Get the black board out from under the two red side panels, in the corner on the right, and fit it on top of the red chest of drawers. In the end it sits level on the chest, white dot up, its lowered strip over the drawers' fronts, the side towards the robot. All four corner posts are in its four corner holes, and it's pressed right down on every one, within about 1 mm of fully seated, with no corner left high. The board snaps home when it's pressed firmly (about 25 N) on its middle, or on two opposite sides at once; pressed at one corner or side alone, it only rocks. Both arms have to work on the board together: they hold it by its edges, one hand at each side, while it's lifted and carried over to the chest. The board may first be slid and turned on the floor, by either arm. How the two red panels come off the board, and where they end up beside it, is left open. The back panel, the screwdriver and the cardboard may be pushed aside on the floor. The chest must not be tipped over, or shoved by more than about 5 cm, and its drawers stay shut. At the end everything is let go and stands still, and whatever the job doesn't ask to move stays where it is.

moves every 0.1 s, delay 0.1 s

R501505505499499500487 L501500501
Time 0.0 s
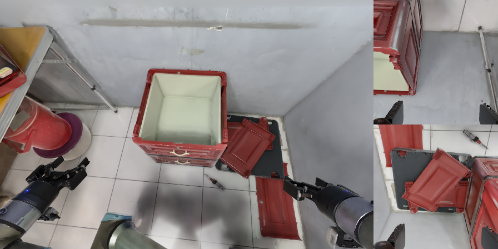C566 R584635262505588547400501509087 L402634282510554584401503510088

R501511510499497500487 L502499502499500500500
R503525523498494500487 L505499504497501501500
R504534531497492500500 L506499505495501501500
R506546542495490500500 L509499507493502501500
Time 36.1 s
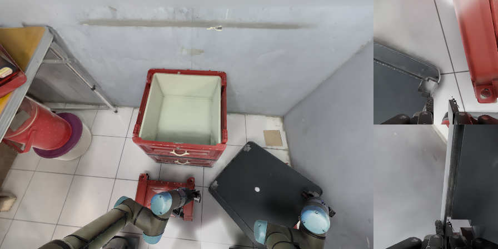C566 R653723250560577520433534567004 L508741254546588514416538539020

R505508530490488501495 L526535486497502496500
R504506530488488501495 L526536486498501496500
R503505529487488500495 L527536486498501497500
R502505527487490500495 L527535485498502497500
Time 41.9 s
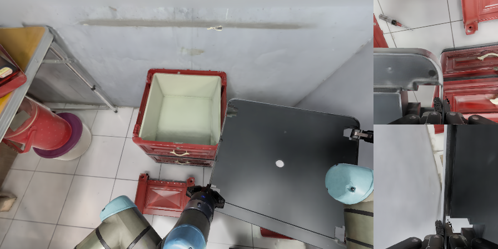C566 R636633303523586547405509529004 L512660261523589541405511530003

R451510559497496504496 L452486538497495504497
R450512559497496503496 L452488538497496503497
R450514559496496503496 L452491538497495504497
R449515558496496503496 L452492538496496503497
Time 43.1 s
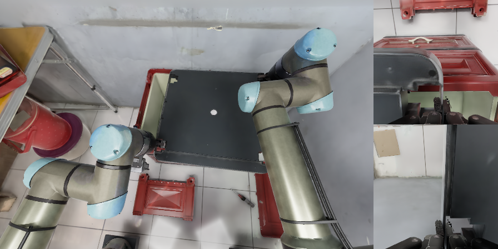C566 R579648366506593536401501513004 L462654303506595529401503514003

R465514538497498501496 L468498527497497502497
R470512532497498501496 L473498523497498501497
R481509522 L481498516
R485507516 L485498512499499501497
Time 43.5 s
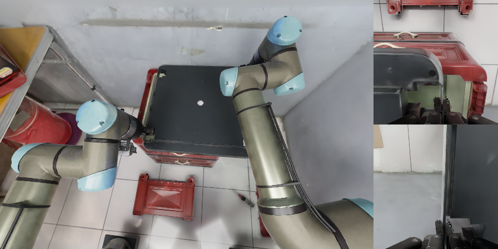C566 R567651378503595532401500510004 L452654312504597525401502511003

R494505507 L493499505
R498503503 L496499503
R502502500
R502502501
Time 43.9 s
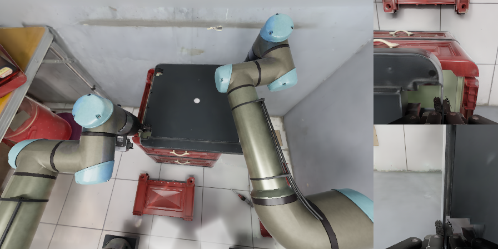C566 R565652380503595532401500510004 L450654313503597525401501510003

R501502501
R501502501
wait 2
R499502502 L496499502
R496503503 L494500503
R490505506500500501496 L487501507
R486506509 L483503509
R479508512 L477505513
R477508514 L475506514
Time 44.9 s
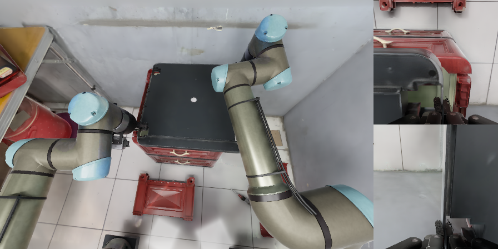C566 R560654383502595532400499510004 L445655316503597525401501510003

R476510514 L474507514500500501497
R477510513 L475506513
R482512510 L480508511
R486513508500500501496 L484510509
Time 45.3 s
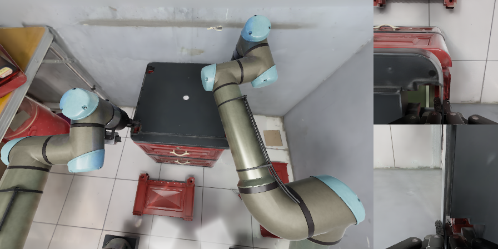C566 R551658387502595532400499510004 L436657321503597525401500510003

R493513505 L491511505
R496513503 L495512502
R500512501 L498511500
R500510501 L499510500
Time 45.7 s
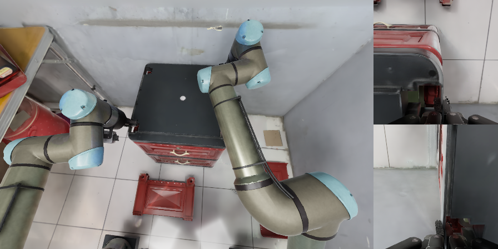C566 R549662388501595532400498510004 L434661322503597525401500510003

R501507500 L499508500
R501506500 L499507500
R501503500 L499505500
R501501500 L499503500
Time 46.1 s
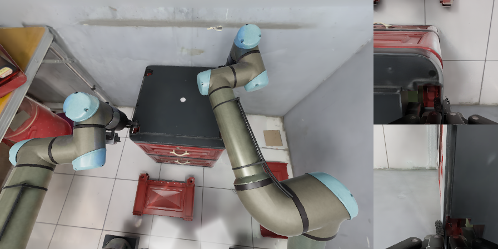C566 R549665389501595532400498510004 L434664323503597526401500510003

L499502499
L499502499
hold
hold
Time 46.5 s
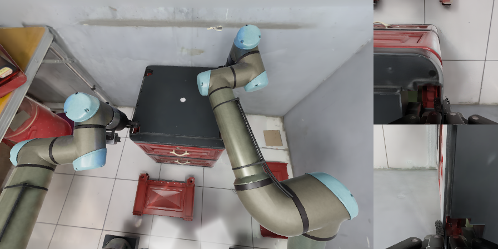C566 R549665389501595532400498510004 L434664323503597526401500510003

R501501500 L499502499
R501502500 L499504499
R501503500 L499505499
R501504499 L499505499
R501505499 L499505499
R501505499 L499505499
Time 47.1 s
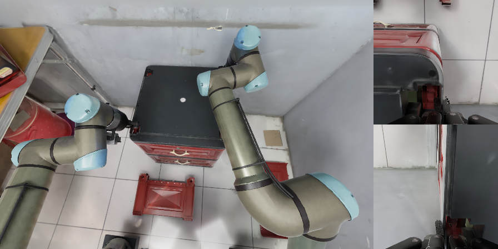C566 R549665389501594533401498510004 L434665323503596526401500510003

R501505499 L499505499
R501504499 L499504499
R501503500 L500502499
R501503500
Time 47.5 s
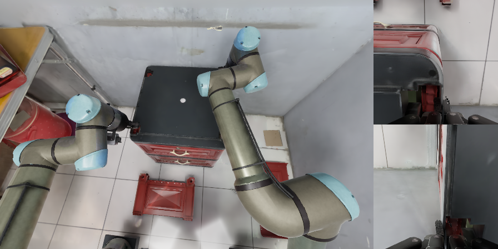C566 R549666389501595533401498510004 L434666323503597526401500510003

R501502500
R501502500
R501502500
R501502500
R501502500
R501502500
R501502500500500500515 L499501499500500501517
R501502500500500500515 L499500499500500501517
R501502500500500500515 L499500499500500501517
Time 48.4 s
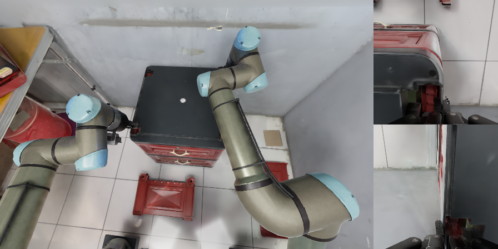C566 R549666389501595533400498510013 L434666323502597526401499510014

R501500500499500500505 L501499500500500500505
R501498499 L501497499
R500497498 L501495499
R499491495 L500487497
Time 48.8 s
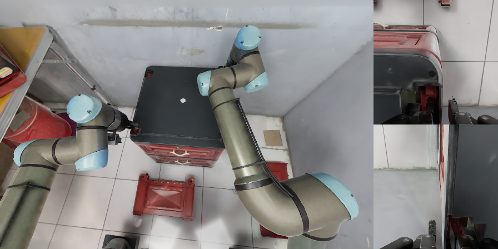C566 R549666388502595532401498510019 L434666322502597525401499510020

R499483493 L500481495
R499470490 L499469492
R498463488 L499463491
R498459487 L498459491
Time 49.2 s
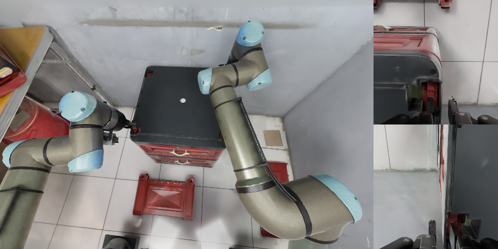C566 R550658385502595531401498510019 L434656320502597525401499510020

R498461487 L499462491
R498471490 L499471493
R498479493 L499479495
R498490497 L499490497
